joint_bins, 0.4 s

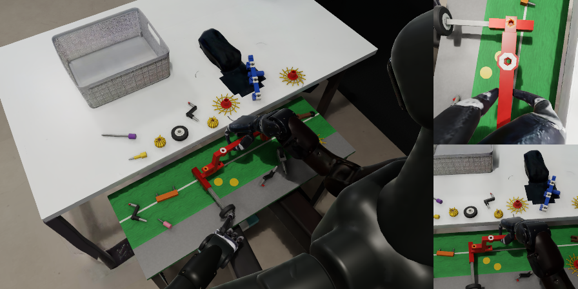R joints -35 10 14 10 -80 14 59, 457 40 6, -8 37 -92, 98 22 0, 16, tips 1 91 166, -1 129 182, -14 93 121, -32 100 124, -51 106 119. L joints -17 48 -67 -22 -117 -2 51, 287 132 -76, 58 -80 -15, 3 20 -98, 17, tips -4 104 161, -4 146 168, 12 111 112, 28 109 113, 48 110 110. Camera -14 345 882, 48 -26 -84, -47 -88 0

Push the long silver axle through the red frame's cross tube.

126 127 127 129 129 127 130 0 128 128 128 128 128 128 128 128 128 128 128 128 128 128 128 130 126 128 128 130 123 128 0 128 128 128 128 128 128 128 128 128 128 128 128 128 128 128
